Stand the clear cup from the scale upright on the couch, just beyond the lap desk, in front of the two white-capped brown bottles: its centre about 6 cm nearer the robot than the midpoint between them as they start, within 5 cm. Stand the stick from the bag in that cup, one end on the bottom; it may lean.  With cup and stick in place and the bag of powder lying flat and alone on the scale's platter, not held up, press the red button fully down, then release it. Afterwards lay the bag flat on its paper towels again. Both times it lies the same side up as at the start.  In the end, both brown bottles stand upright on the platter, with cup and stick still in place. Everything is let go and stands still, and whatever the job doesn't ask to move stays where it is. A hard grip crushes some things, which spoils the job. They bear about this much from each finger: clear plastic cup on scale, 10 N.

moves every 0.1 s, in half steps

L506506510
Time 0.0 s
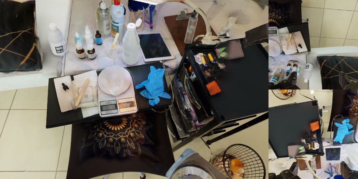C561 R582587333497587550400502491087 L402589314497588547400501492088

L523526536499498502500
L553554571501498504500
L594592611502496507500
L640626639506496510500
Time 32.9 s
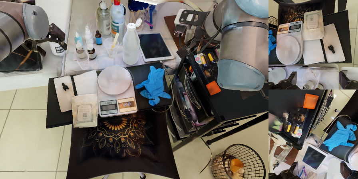C561 R547618357496588547424528441087 L431640363534594503406534491087

R260648495512432466500
R304620489509446474500
R289626462514442473500
R278630434516440473500
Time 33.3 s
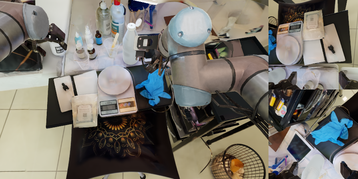C561 R522634356495586550445539426087 L431640363534594503406534491087

R324602440514452479500
R309610411517448478500
R306614385519446478500
R347592401515456483500
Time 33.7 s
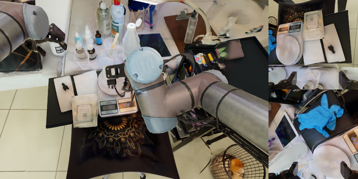C561 R498647347491584554466549419087 L431640363534594503406534491087

R341596377517452482500
R347598356519450483500
R347600333521448483500
R358598317523448484500
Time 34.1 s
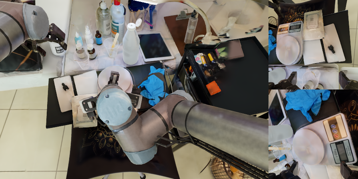C561 R479659331486580558487557419087 L431640363534594503406534491087

R377590316523450486500
R400578324522454489500
R423564346519460491500
R444550372514468494500
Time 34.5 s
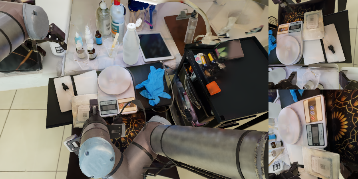C561 R466668310478575562505564424087 L431640363534594503406534491087

R464536407510478494500
R479522440507486498500
R489514466504492499500
R495508482
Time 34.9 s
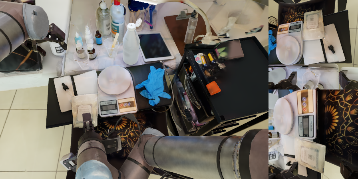C561 R462672301474574563512567426087 L431640363534594503406534491087

R498504491
R499502496
hold
hold
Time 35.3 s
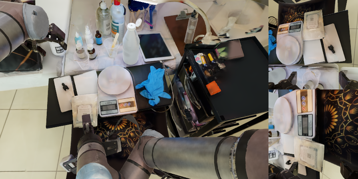C561 R462672300474573563512567427087 L431640363534594503406534491087

hold
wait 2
R499508504508498502472
R496514507517496505472
R492524512531494509472
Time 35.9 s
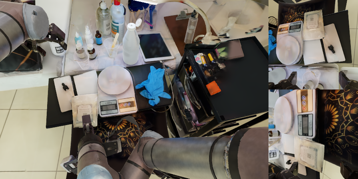C561 R462673301473571565512569429080 L431640363534594503406534491087

R489530516540494511490
R489534518548492513486
R489538518552492515500
R492530512540494511500
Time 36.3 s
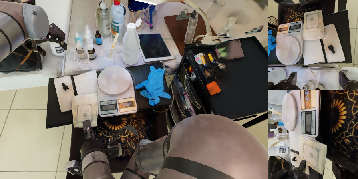C561 R460677303467557576511582443059 L431640363534594503406534491087

R492528512540494511500
R490528514542494514500
R489528518538494513500
R488528520534494512500
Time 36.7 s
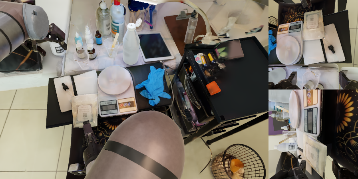C561 R459680304462542583508590458059 L431640363534594503406534491087

R487526523525496507500
R486526529515498504500
R489518524508498502500
R486518527
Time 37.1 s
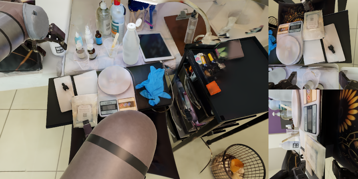C561 R458683307461534585506594466059 L431640363534594503406534491087

R483516531
R487512525
R490508520
R494506513502500501460
